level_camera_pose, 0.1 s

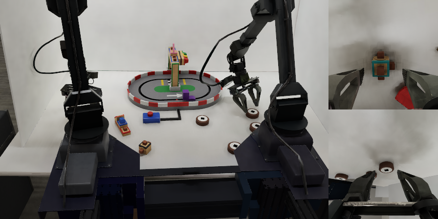R 349 667 1061, 32 87 -37, 76 0 65, 66. L -304 661 993, -1 100 1, 97 1 -24, 65. Camera 713, 0 55 84, 100 0 0
R587667515532587463576500565066 L424665498499600501597501476065

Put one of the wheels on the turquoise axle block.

R588668514533587463576500565067 L424667498499600501597501476065
